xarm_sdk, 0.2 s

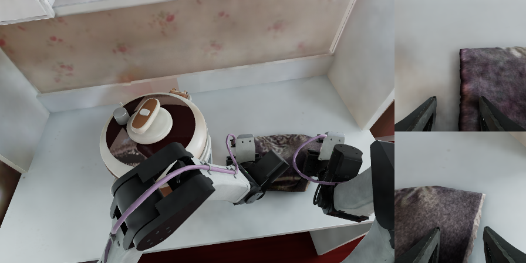R 387 -303 32, 84 -11 -52, -14 -99 -1, 41. L 368 -67 29, 79 11 -60, 13 -99 -1, 40. Camera -1 -14 691, 58 11 -81, 6 -99 -9
right.set_servo_cartesian([386.9, -303.1, 32.0, -179.2, -58.4, -8.5])
right.set_gripper_position(387)
left.set_servo_cartesian([368.4, -66.7, 29.3, -179.3, -53.2, 6.7])
left.set_gripper_position(376)

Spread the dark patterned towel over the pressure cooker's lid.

right.set_servo_cartesian([378.5, -303.3, 19.8, -179.5, -55.4, -8.2])
right.set_gripper_position(380)
left.set_servo_cartesian([364.6, -67.1, 24.4, -178.3, -51.7, 5.4])
left.set_gripper_position(380)
